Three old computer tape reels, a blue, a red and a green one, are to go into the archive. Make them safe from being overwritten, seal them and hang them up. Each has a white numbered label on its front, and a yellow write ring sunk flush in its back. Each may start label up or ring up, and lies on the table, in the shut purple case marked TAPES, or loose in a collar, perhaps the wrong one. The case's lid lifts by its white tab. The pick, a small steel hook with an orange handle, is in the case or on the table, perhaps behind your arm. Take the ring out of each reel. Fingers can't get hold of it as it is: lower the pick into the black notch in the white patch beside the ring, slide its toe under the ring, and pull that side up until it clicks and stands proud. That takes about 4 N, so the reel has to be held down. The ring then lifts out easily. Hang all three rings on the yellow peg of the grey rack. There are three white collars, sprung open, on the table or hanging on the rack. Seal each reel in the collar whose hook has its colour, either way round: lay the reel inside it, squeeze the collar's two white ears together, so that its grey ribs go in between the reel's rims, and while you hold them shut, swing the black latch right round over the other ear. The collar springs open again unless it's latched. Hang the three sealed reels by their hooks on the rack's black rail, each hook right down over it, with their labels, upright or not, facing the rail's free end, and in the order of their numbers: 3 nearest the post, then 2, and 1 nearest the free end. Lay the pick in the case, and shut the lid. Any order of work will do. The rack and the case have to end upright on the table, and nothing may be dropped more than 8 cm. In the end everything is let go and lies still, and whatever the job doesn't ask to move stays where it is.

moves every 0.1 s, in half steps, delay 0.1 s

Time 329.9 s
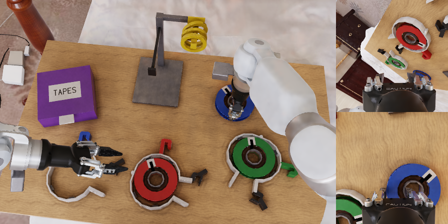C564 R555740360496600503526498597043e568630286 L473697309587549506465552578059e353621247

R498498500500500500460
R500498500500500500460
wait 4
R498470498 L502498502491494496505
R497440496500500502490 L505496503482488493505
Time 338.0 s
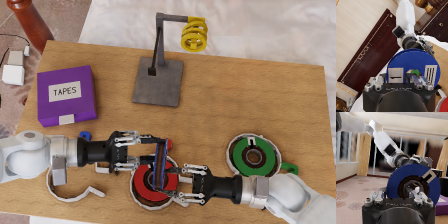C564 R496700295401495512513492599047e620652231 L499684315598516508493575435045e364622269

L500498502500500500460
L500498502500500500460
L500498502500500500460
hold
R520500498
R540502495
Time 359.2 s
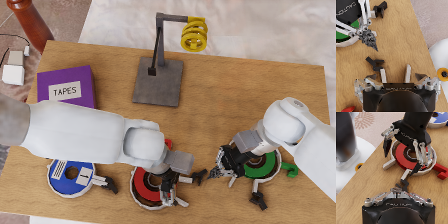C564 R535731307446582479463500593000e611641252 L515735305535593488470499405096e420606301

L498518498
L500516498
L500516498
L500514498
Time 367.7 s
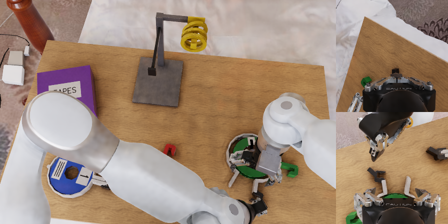C564 R564731312489598481410498543096e609623254 L566730287551584519424554464000e452627307

R496512501
R494524499
R497526496
R499522496
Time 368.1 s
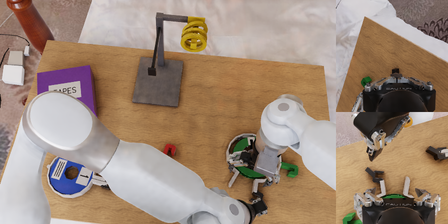C564 R563733313489598481410498543096e608623254 L566730287551584519424554464000e452627307

R500518500
R500518500
R502518500
R502518498
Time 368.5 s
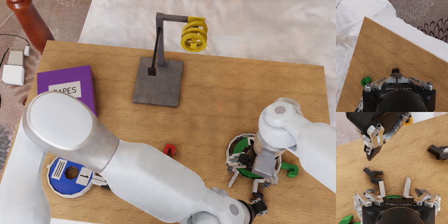C564 R563737312489598481409498542096e608625255 L566730287551584519424554464000e452627307

R502512498
R500508500
R500510500
R502508500500502500460
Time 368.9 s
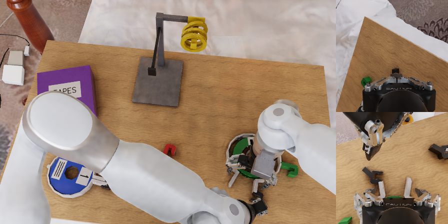C564 R563739312489598481410498543096e608626256 L566730287551584519424554464000e452627307

R502504498500502500460
R502502500500500500460
R502502498500500500460
R500502498500500500460
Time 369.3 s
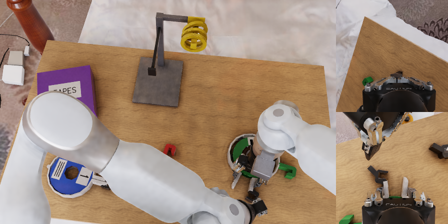C564 R563739312489598481410498543051e608626256 L566730287551584519424554464000e452627307

R500502498500500500460
R500502498500500500470
R500502500500500500481
R500500500500500500481
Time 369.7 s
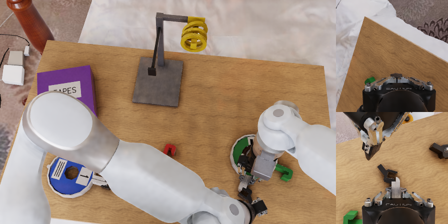C564 R563740312489598481410498543020e608626256 L566730287551584519424554464000e452627307

R500500500500500500481
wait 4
L511514524
L519530549
L511524539
L504532524
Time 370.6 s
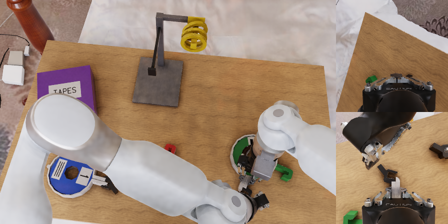C564 R563740312489598481410498543020e608626256 L568733293551584519424555464000e452631307

L505546515
L491542504
L476526490
L469510487e472522505
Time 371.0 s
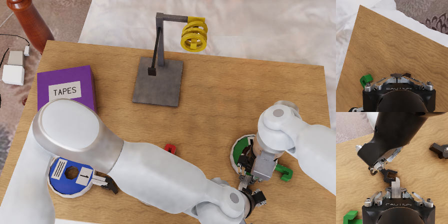C564 R563740312489598481410498543020e608626256 L568740295551584519425555464000e451637308

L464506490e465520507
L460502495
L464502501
L476502502
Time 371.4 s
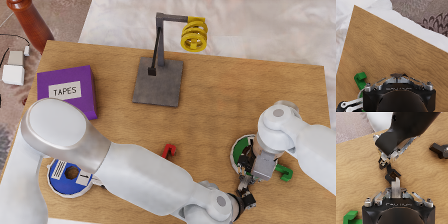C564 R563740312489598481410498543020e608626256 L561740294551584519425555463000e445639309

L481502508
L481500510
L480502512e476508502
L484502511e478510502
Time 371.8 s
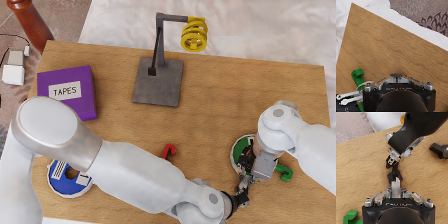C564 R563740312489598481410498543020e608626256 L558740295551584519424555464000e442639309

L489502504
L492500503
L493500505
L491500508
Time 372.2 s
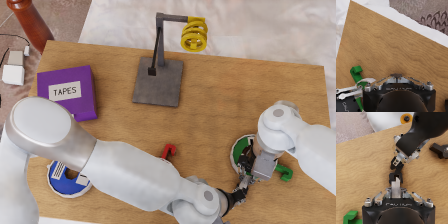C564 R563740312489598481410498543020e608626256 L556741296551584519425554463000e439640310

L492500510
L493500507
L495500505
L495500505
